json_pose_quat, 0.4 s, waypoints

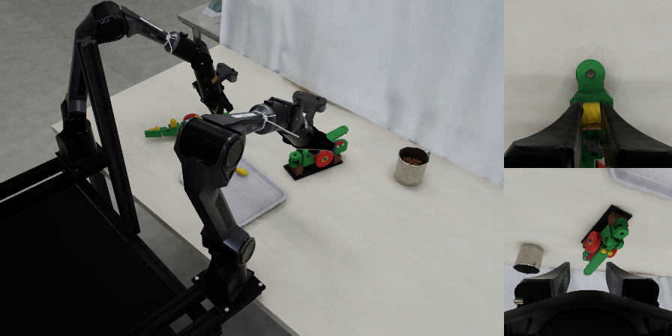R 334 -229 188, 61 12 -79, -20 98 0, 44. L 373 156 62, 23 1 -97, -5 -100 -3, 15. Camera -424 -796 967, 52 52 -68, 71 -70 0
{"right": {"position": [0.334, -0.229, 0.188], "rotation": [0.325, -0.094, 0.940, 0.033], "gripper": 0.044}, "left": {"position": [0.373, 0.156, 0.062], "rotation": [0.010, -0.993, 0.027, -0.117], "gripper": 0.015}}

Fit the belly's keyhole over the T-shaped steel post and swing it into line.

{"right": {"rotation": [0.325, -0.095, 0.941, 0.033]}, "left": {"position": [0.369, 0.136, 0.064], "rotation": [-0.030, -0.948, 0.293, -0.121], "gripper": 0.014}}
